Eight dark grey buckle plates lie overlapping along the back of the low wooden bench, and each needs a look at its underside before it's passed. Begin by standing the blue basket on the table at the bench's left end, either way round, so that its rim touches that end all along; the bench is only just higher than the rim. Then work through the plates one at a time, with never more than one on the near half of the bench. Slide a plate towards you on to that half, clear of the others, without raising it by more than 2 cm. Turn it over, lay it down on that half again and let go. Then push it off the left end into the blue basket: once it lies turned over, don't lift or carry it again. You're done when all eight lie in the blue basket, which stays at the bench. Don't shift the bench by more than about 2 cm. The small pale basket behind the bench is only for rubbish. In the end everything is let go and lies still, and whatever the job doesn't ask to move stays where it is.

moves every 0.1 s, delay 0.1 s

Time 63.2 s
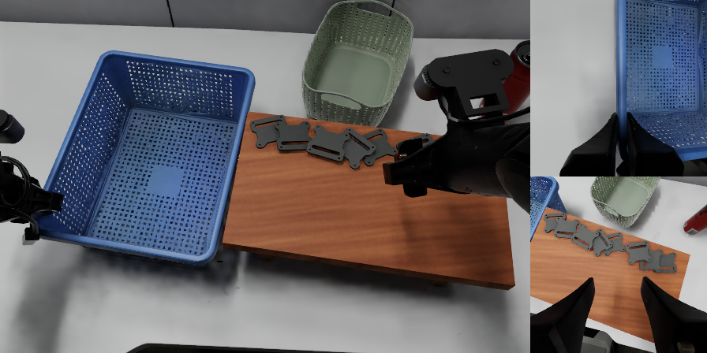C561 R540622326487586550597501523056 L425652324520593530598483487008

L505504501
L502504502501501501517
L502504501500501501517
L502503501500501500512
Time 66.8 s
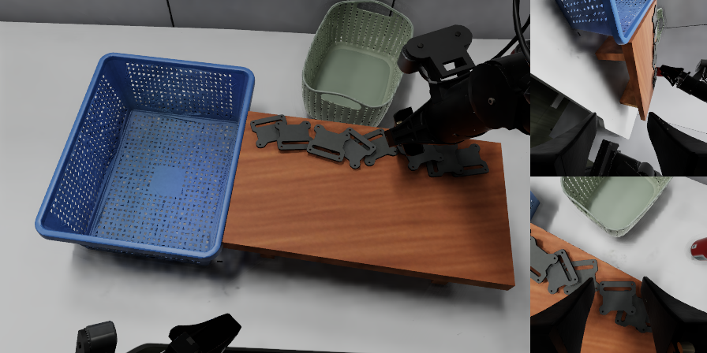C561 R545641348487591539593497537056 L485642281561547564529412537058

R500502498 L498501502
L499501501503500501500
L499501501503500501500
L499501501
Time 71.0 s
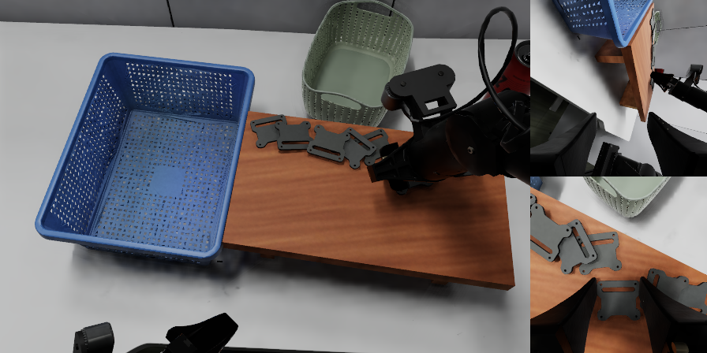C561 R541646338488593536594499534050 L485642281561546565529411535058

R497486504504499501500
R497487504504499501500
R497490504503499501500
R497493504
R498496502
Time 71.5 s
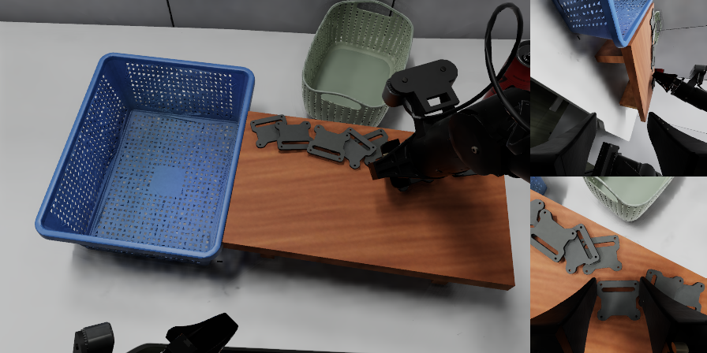C561 R541644339487592538594499535050 L485642281561546565529411535058

R499498501
hold
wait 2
R498502486501501501500
R497504472501502503500
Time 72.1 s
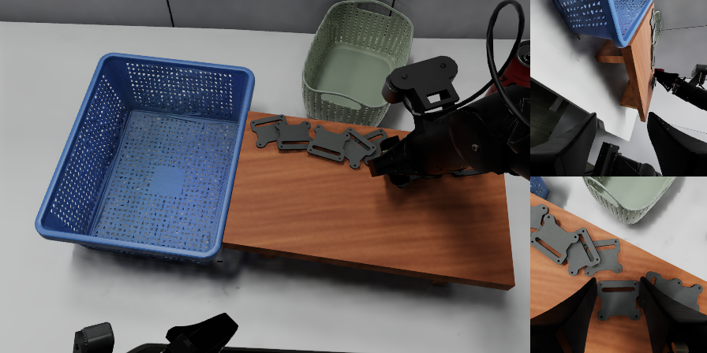C561 R540643339487591539594499535050 L485642281561546565529411535058

R483506459501503505500
R470506455501503506500
R452504464502504506500
R442502474502504506500
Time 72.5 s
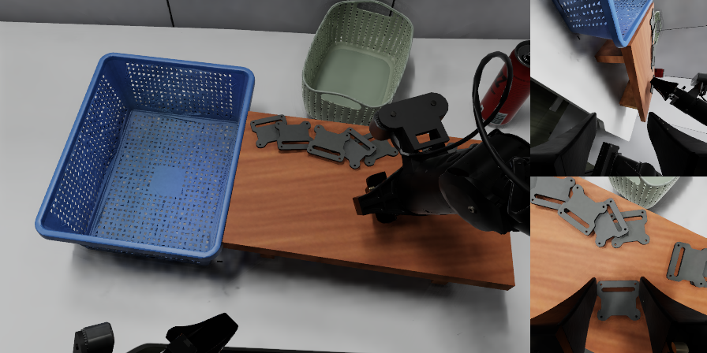C561 R533643326484590540594502534050 L485642281561546565529411535058

R435502481502504505500
R433503485501503504500
R445504487
R457505488
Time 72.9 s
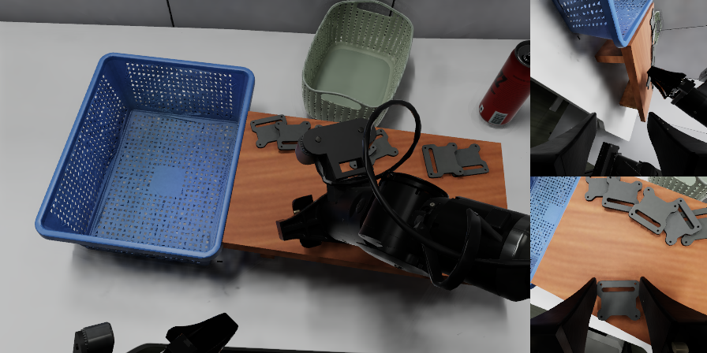C561 R511643320479588543594507532050 L485642281561546565529411535058

R471506490
R480507493
R485508494
R487508495
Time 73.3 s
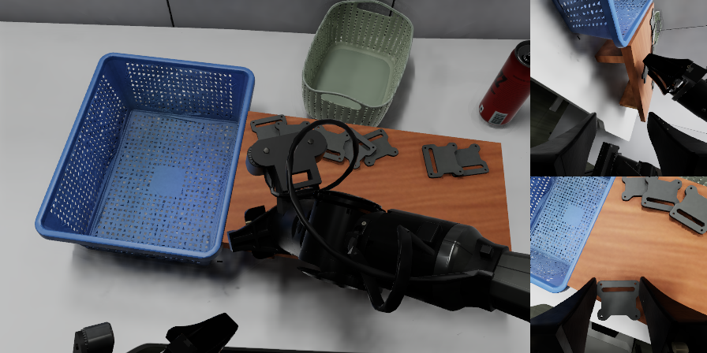C561 R500643317479588543595508531050 L485642281561546565529411535058

R493507497
R497506499
R501506500
R501507500
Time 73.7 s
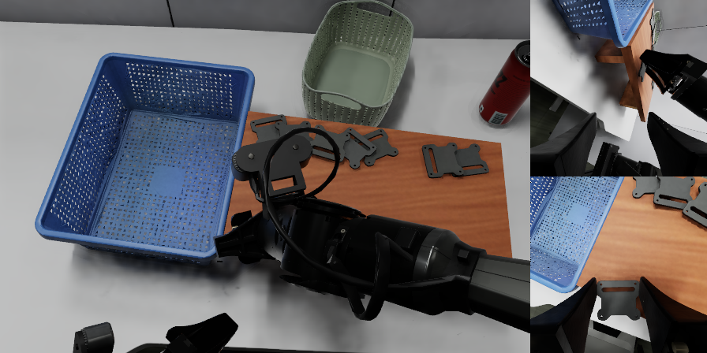C561 R497644316479588543595507531050 L485642281561546565529411535058

R501505500499501499514
R501503500499501499514
R503491499499501498505 L502499514501500499500
R506480499498502498500 L505499528503500497500
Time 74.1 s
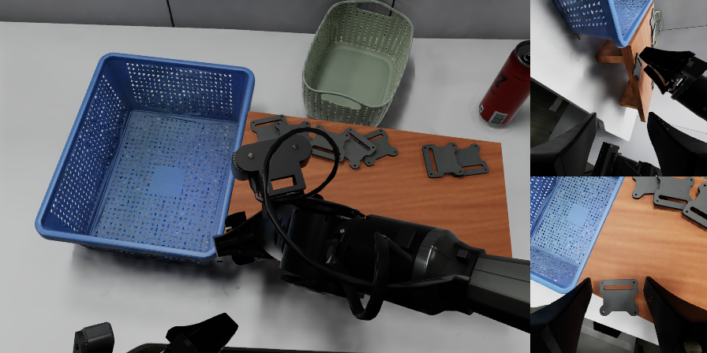C561 R497643316479588543595508531062 L485642282561545565529411535058

R522476497495509496460 L509499544505500495500
R537476496491516494460 L512499552506501494500
R548485495487522493460 L512500544505501495500
R554493495486524493475 L510500534503502496500
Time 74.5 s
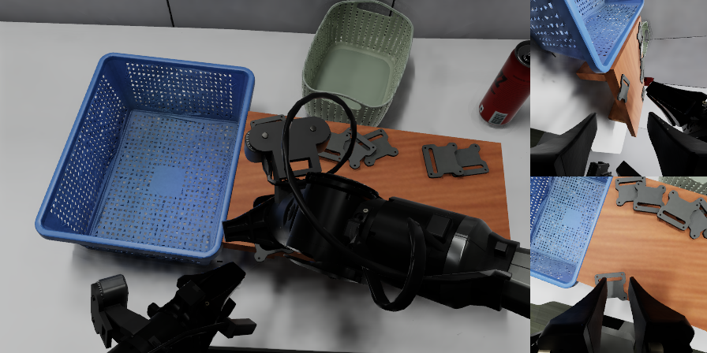C561 R505634315489591539598505517010 L488641299562537569523407528058

R545499495488520495491 L507498519502501497500
R534501496490516497500 L505496510
R520504496493510498500 L504495504
R511505497496506499500 L503495504
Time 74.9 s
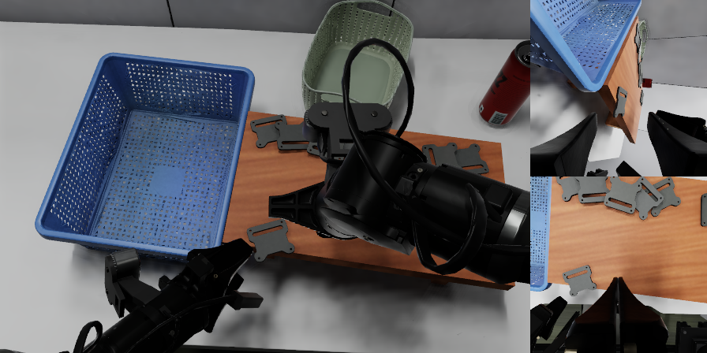C561 R517633314498595531600502499000 L489642303563536569523407527058

R506505497498503499500 L503495503
R505505498498502499500 L503495503
R505505498 L502496503
R505505498 L501498502
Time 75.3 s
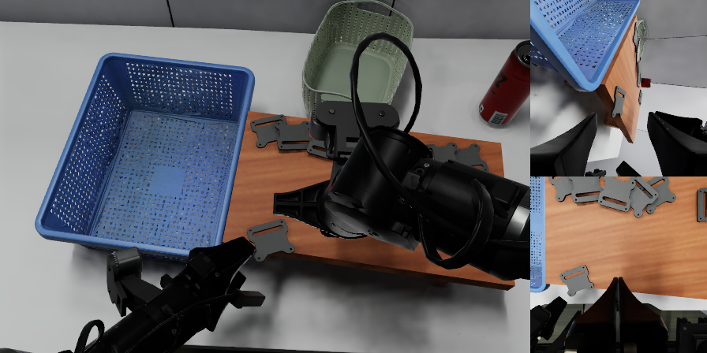C561 R517633314498595530600502498000 L490642303563535569522406527058

R504504498
R503503499
R502502499
hold
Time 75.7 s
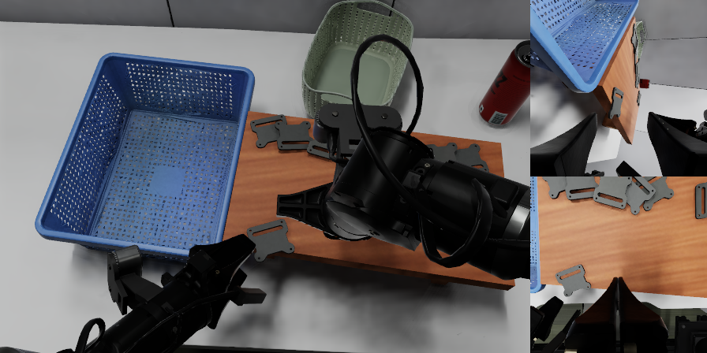C561 R518634313499596529600501497000 L490641304563534569521406527058

hold
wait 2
L506502504500498501500
L513504507500496501500
L514504510500496501500
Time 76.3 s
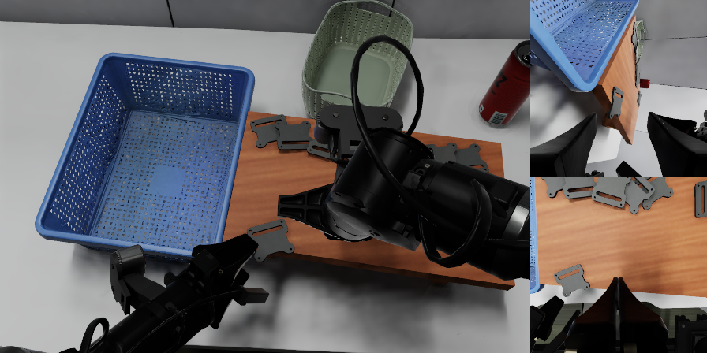C561 R519634313500596529600501497000 L491641304563534570521406527058

L510504512
L505503508501499501460
L502502505501500501460
L501501501500500501460
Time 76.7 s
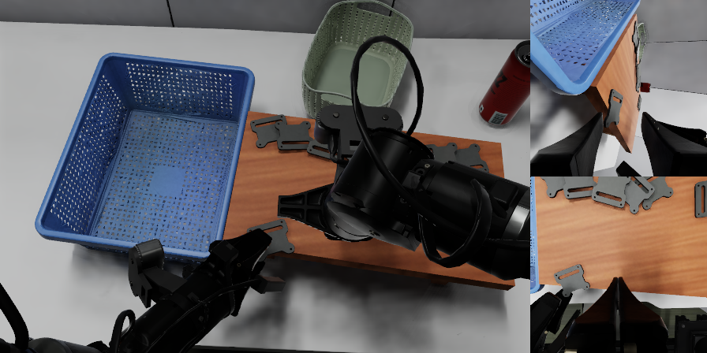C561 R519634313500596529600501497000 L495643307560535572521406528025

L501500501500500500476
L500500501500500500493
hold
L502487502503502505500
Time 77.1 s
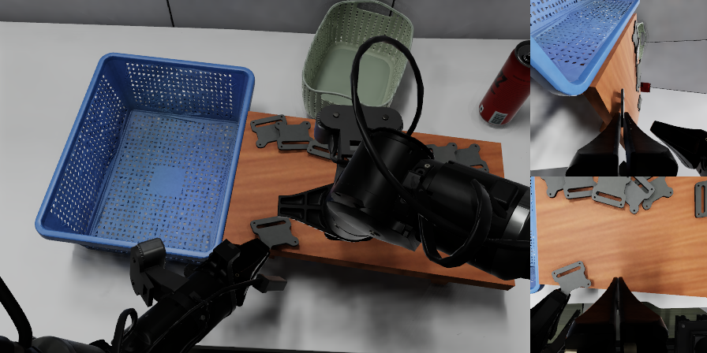C561 R519634313500596529600501497000 L495643308560534572521406528003

L504474505507504509500
L506469508518510523499
L506472510527514535499
L505482507535518546499
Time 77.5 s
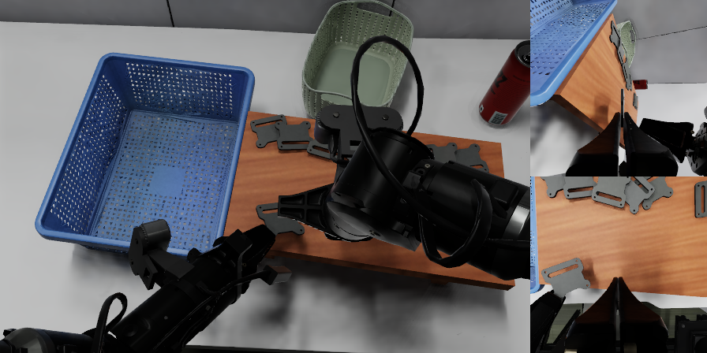C561 R519634313500596529600501497000 L497635310560534572535407514003

L504488504539521551499
L501493502541522553499
L500495501542522553499
L500497500542522553499
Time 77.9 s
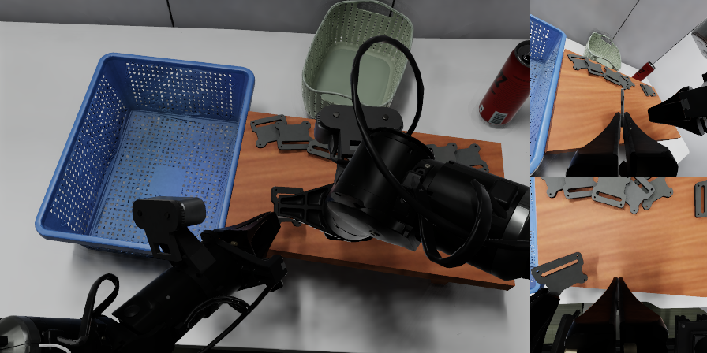C561 R519634313500596529600501497000 L499630312559534574579454459003

L500497500541522553499
L500497500541522553499
L500497499541522552499
L499499498541522552499
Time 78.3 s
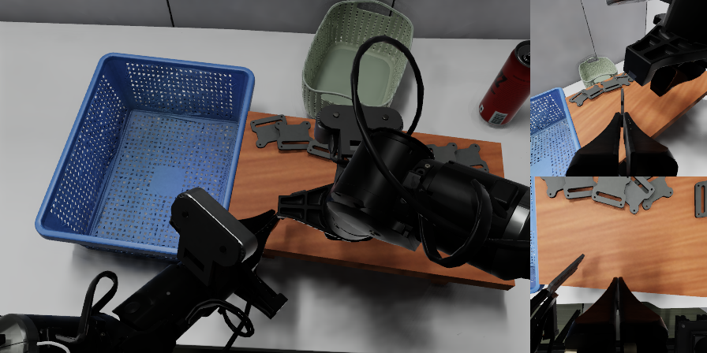C561 R519634313500596529600501497000 L500630311558533574569529433003

L498501497541522552499
L496505494540522550499
L494510492540521549499
L492518491532517540499
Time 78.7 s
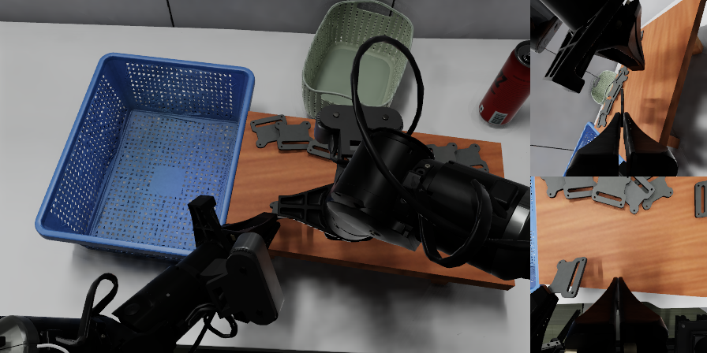C561 R519634313500596529600501497000 L500631310559531574526580446003

L492523490526514533499
L494524491516509521499
L495523493511506514499
L497515496506503506499
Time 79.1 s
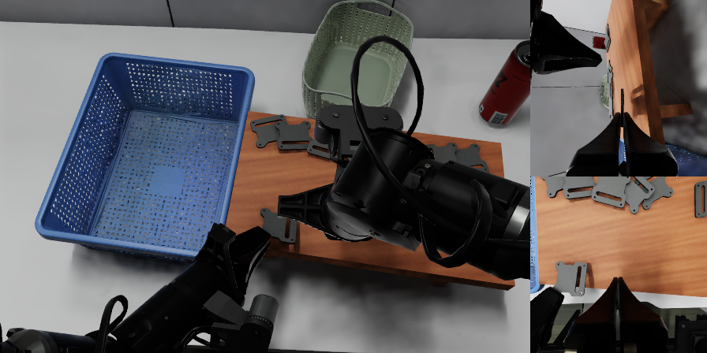C561 R519634313500596529600501497000 L498639307559531574488595470003

L498507497503502503499
R495501497498505500500 L498503497500501501540
R491503494495510500500 L497503496499501501540
R486507492497515500500 L498503496499501501540
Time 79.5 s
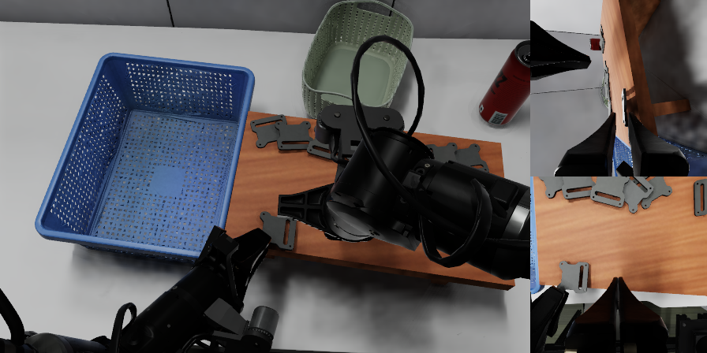C561 R518634313500596528600502494000 L498641307559530575484595474023

R483512490500516499500 L498503496499501500525
R483519491496516500500 L490499489499503500511
R485523493491515501500 L482496482499505500500
R490526496486510503500 L476493480499507500500
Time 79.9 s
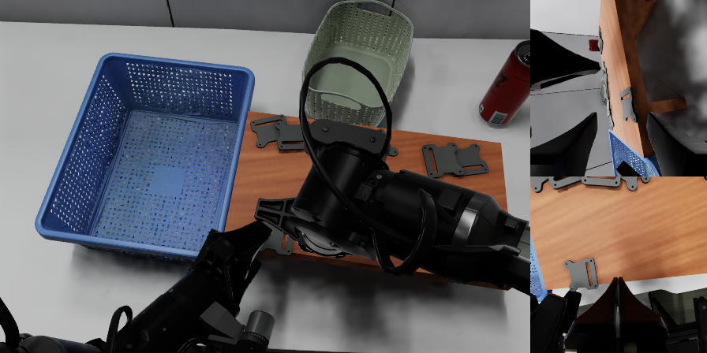C561 R514638309504597523597502476000 L496641305560530574483595475057

R493527497484507504500 L475494480499508500500
R495521500489503503500 L483498485499506501500
R495516501494500502500 L491501491499504501500
R495509502 L498501496
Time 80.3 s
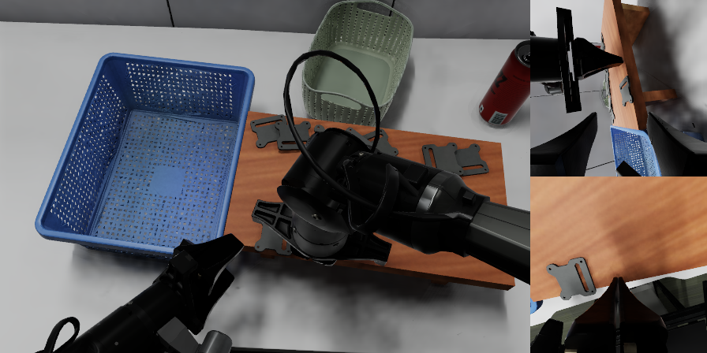C561 R513646307504600508594499467000 L489639300565530570483595476057

R496505503 L499501497
R497504502 L499501498
R498504502 L498501498
R498504502 L498502498
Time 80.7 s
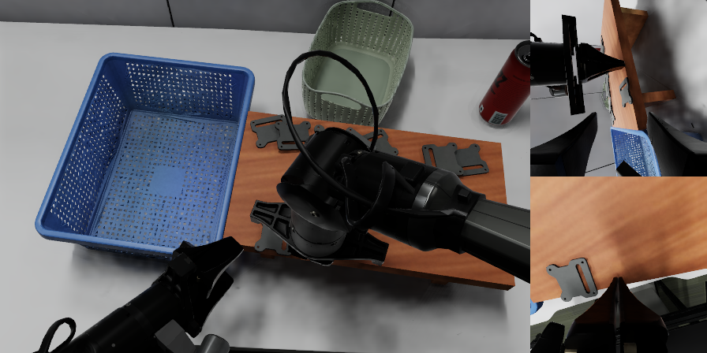C561 R513647307503600507594500467000 L489638299566530569482595476057

R498504502 L499501499
R498503502
R498502502
R498502502
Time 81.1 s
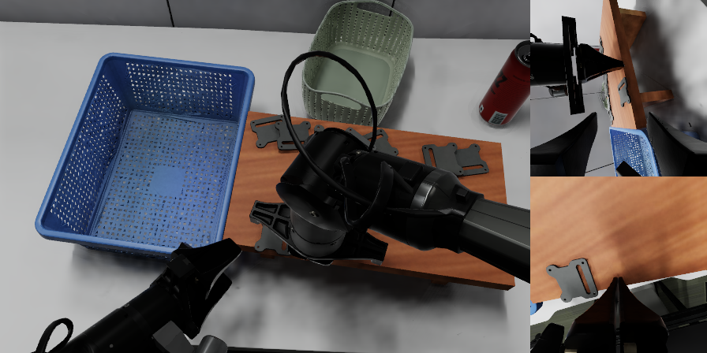C561 R512647307503600507595500468000 L489639299566531568481595475057

R499502502
R499502501
R497499502 L500499493494497496500
R496496503 L499499485488495492500
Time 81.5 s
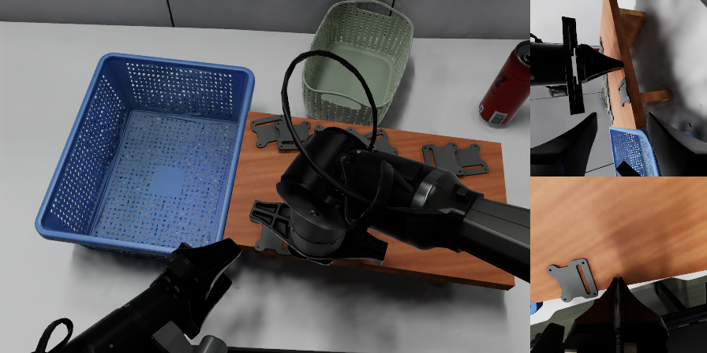C561 R512647307502600507595500468000 L489639298567531568482595475057

R494496504502500500500 L498499475477489484500
R493496504503500500500 L497499470469484477500
R493496504504500500500 L498499473461479468500
R492496505505500500500 L498500479457475462500
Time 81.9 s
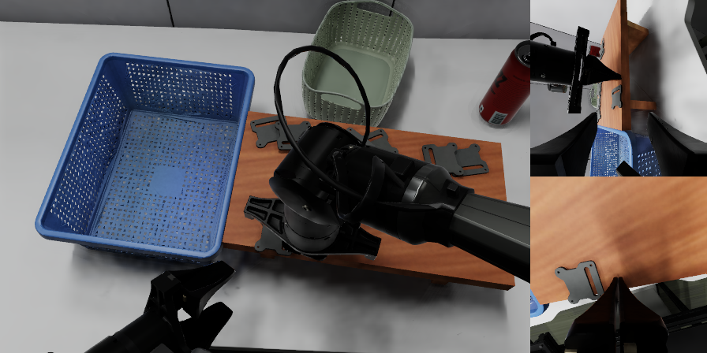C561 R510647309502600508595501468000 L488638290565536567501587451057

R491496505506498500500 L499499483456473458500
R489496505507497500500 L500497486456471456500
R487496505507496501500 L500496489456470455500
R486496505507495502500 L500495491456470455500
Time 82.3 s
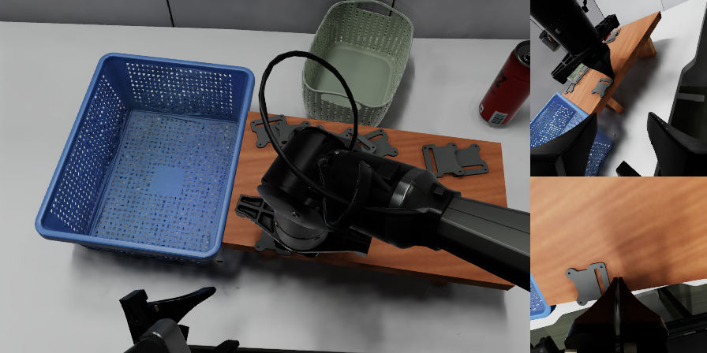C561 R508647310502599512595502470000 L487639285563542565549544425057

R483496505507493502500 L500496492457470455500
R481496505507492502500 L501497492457469455500
R477495507507490501500 L501497494457469455500
R474495507506489500500 L501499495458469456500
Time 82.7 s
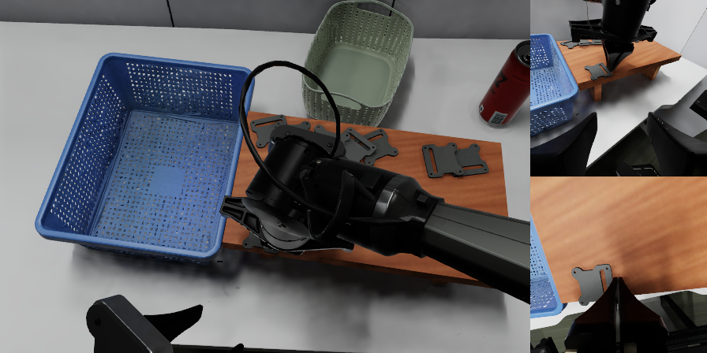C561 R502647313500598519597505477000 L485639282562545564578467447057

R473495507506488500500 L501501497458469456500
R475495507506487500500 L501501497459469456500
R478496506506488501500 L501502499462471459500
R479496506505488502500 L500502500465473462500
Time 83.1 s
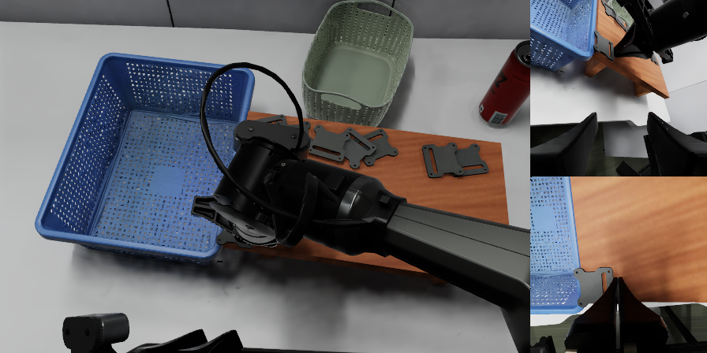C561 R495647315497597523599506488000 L485640281563546563563422494057

R476495507504491502500 L501501500474479471500
R472495507503494501500 L501501500481484479500
R472494507503494501500 L501500501490491489500
R476493506503494500500 L501499501496495495500
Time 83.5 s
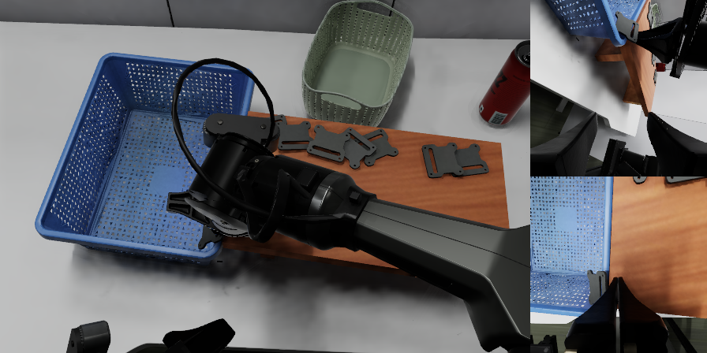C561 R487647319493596526600509496000 L484642280563547562534411532057

R485490503504490499500 L501499501500497498500
R492486501505486499500
R500483503505480500514 L501499501
R504481507506477501508 L501499501
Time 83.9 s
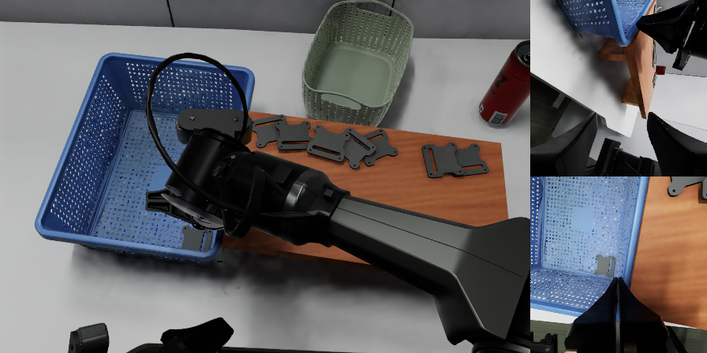C561 R481646321490595528599508511004 L484642280563546563530411535057

R519479517507470501534
R533479526506466501529
R544482533506462500531
R548485534507460501516
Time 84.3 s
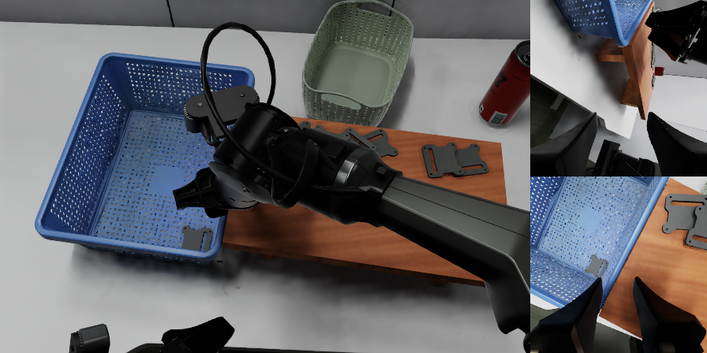C561 R488643327481594527591507541041 L484642280562545564530411535057

R547490533507457502507
R545493532508456502500
R540496530507457503500
R537498528507459503500
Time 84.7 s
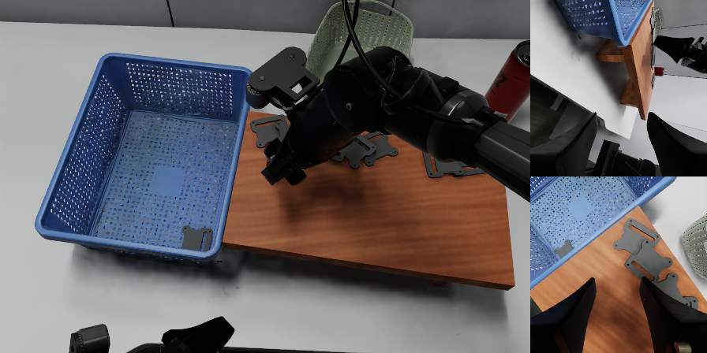C561 R504642339468593520563505578052 L484642280562545564530411535057

R528499519505468503500
R520500512503475502500
R509497503502486502500
R501495498501492501500
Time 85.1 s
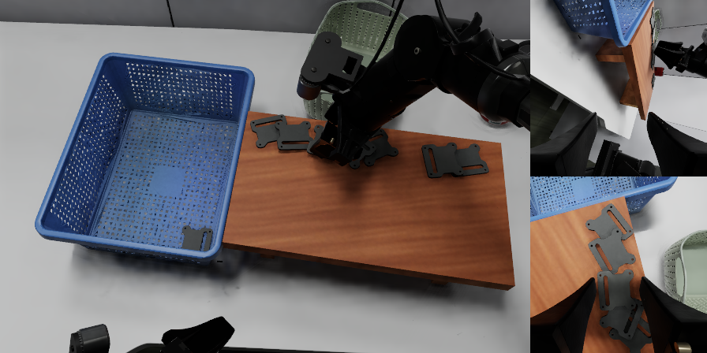C561 R514643347460591512531501595052 L484642280562545564530411535057

R498494496500497501500
R498494496
R498494496
R498494496
R498494497
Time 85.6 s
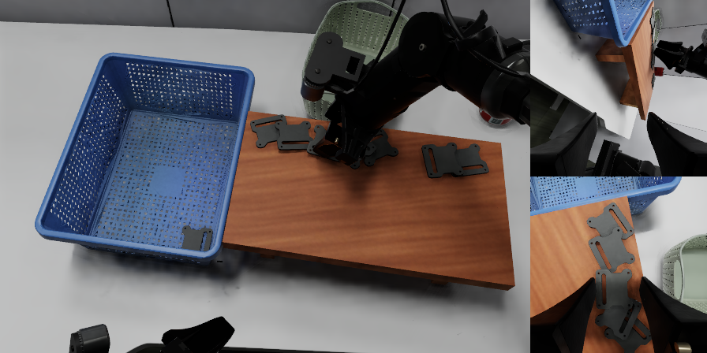C561 R514643347459591512530501595052 L484642280562545564530411535057

R498495498
R499495499
R499496499
R499497500
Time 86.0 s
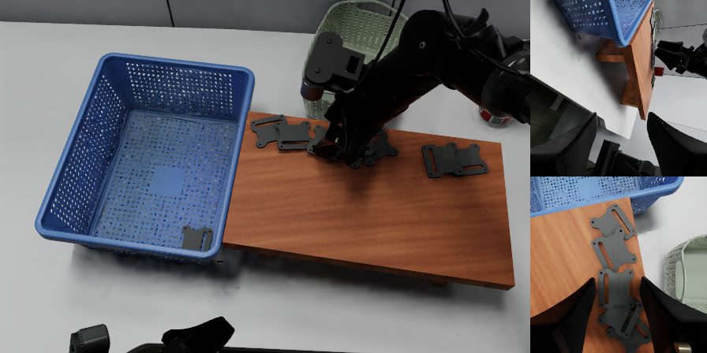C561 R514643346459591511530502595052 L484642280562545564530411535057

R499498500
hold
hold
R503505497
R505510495
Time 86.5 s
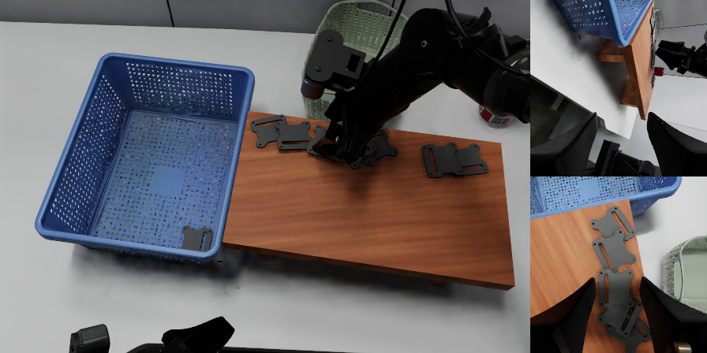C561 R513642346459590511530502596052 L484642280562545564530411535057

R505515493
R504516496
R503516499
R502515501
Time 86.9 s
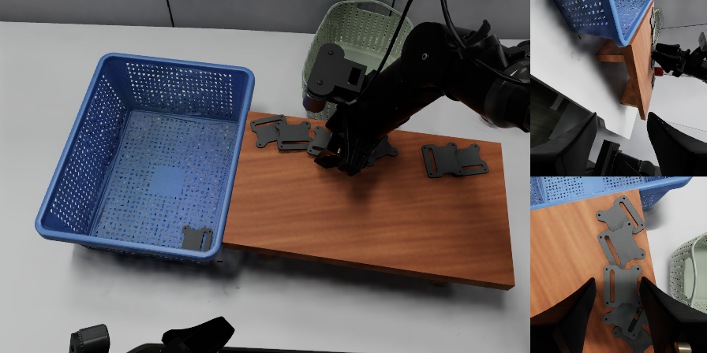C561 R514645344459590510528503596052 L484642280562545564530411535057

R502512501501501499495
R502509501501501499495
R502508501500501499494
R503508500500501499494
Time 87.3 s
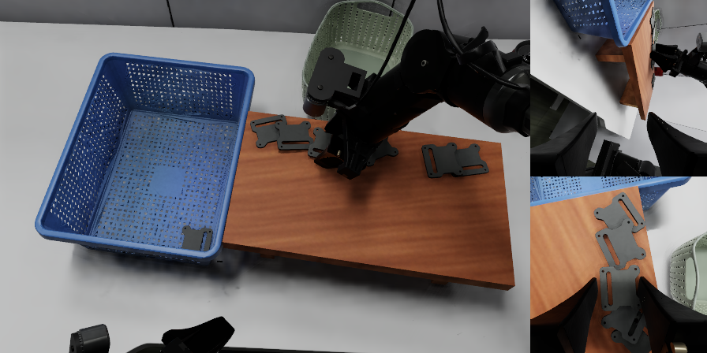C561 R514646344458590511529501596047 L484642280562545564530411535057

R502508500500501499494
R502508500499501499494
R502508500499501499495
R502508500499501499495
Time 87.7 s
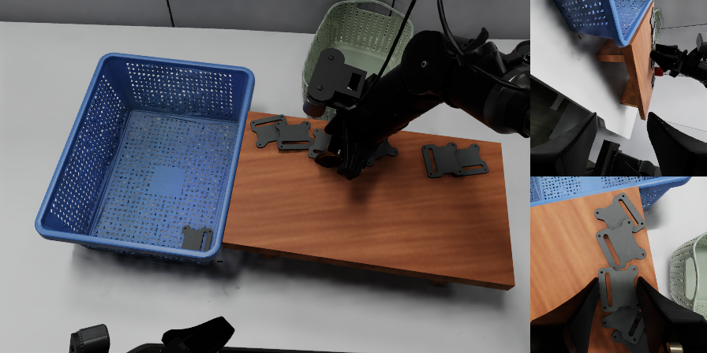C561 R514646344458590512529501596044 L484642280562545564530411535057

R502507500499500499507
R502507500
R502507500
R502507500
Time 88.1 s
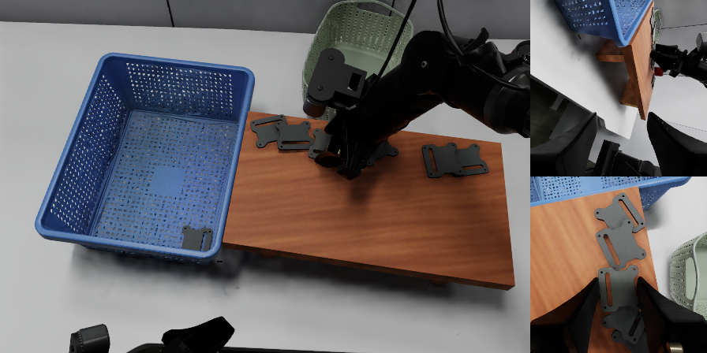C561 R514646344458590512529501596044 L484642280562545564530411535057

R502507500
R502507500
R502507500
R502507500
R501498499499501499490
R500490499
R500490497
R500489496
R498490489
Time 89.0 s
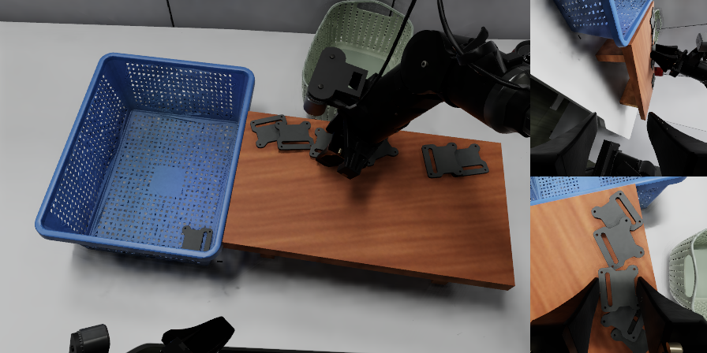C561 R515646344459590512531501595044 L484642280562545564530411535057

R497490481
R496492475
R496494474
R497493484
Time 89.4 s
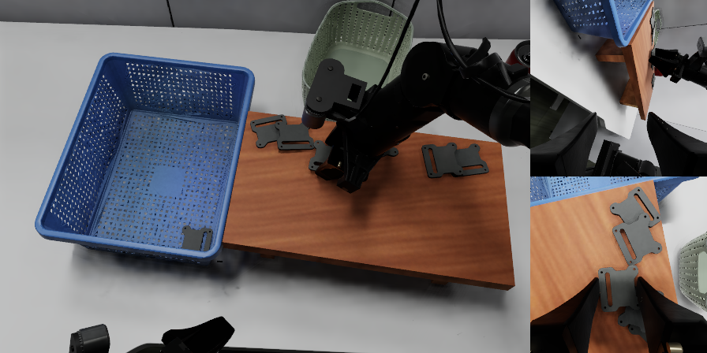C561 R514646338459591510530503595044 L484642280562545564530411535057

R498493493
R499493498
R500493500
R500493500
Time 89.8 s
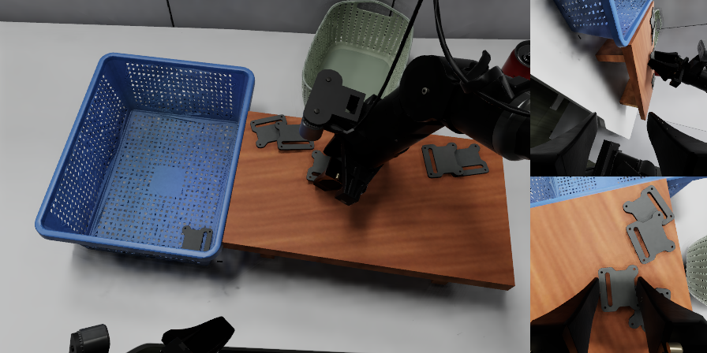C561 R513646335459591510530503595044 L484642280562545564530411535057

R499493500
R499495500
R499496500
R500498500
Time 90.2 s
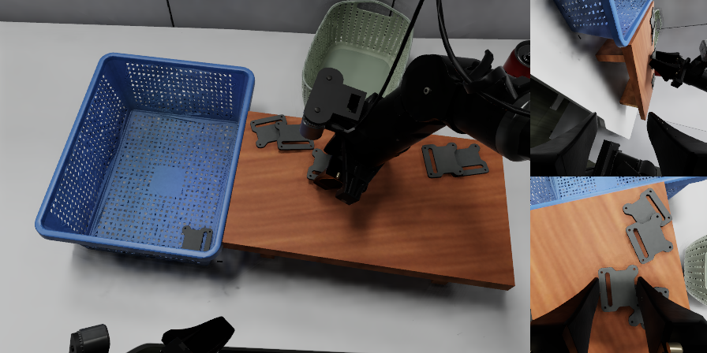C561 R513644335459591511530502595044 L484642280562545564530411535057

hold
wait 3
R499499494500508500490
R498499487500516500490
R497500480500528501490
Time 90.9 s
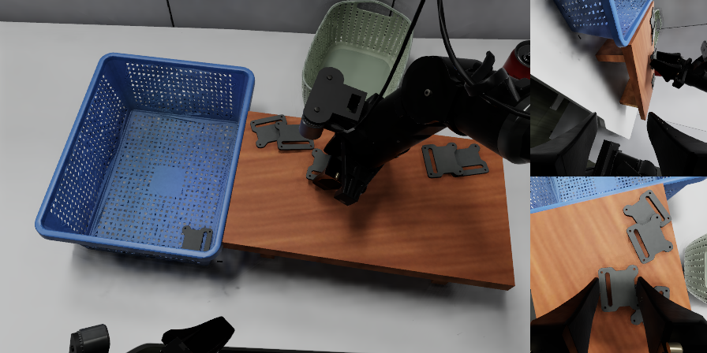C561 R513644334460591513534502594044 L484642280562545564530411535057

R498501476500536501490
R495501478500542501490
R493501482501544501490
R489501486501545501490
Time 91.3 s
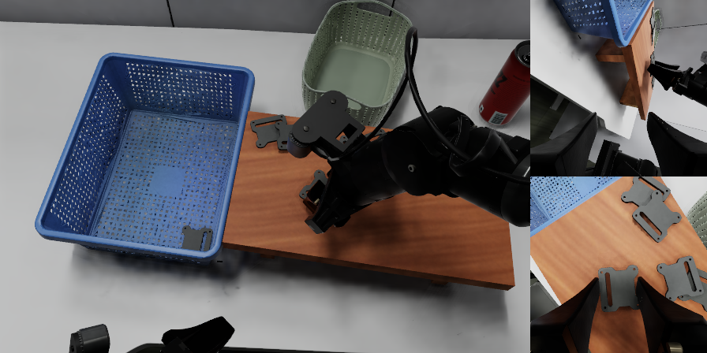C561 R512644325469591526567502574044 L484642280562545564530411535057

R486501487502546501490
R481501485501544501490
R478503483500542500490
R478504482500530500490
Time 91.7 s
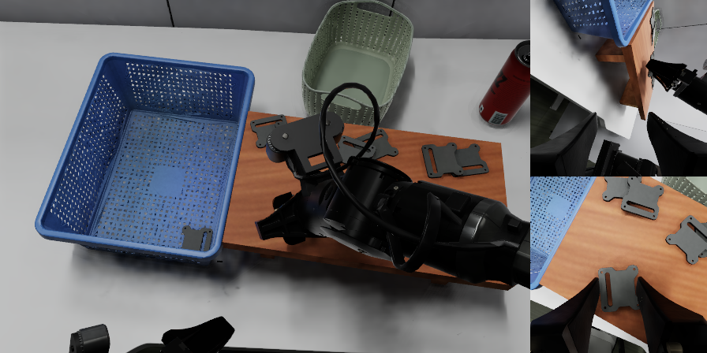C561 R506643319487590541596502528044 L484642280562545564530411535057

R480505481500520499490
R485507485500510499490
R489508488500505498490
R495507494500502498490
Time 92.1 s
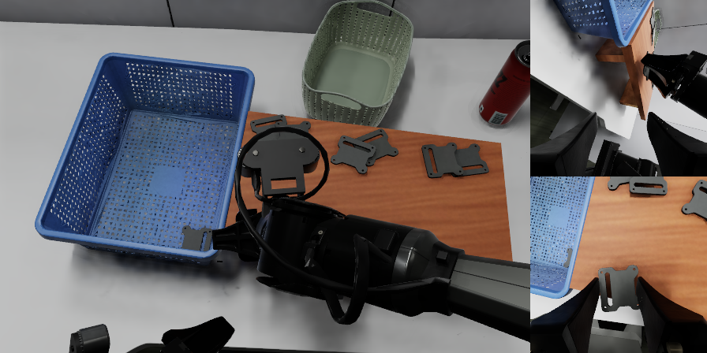C561 R499644314492590542599503512044 L484642280562545564530411535057

R499505499
R500504501
R501505501
R501503501500500498515
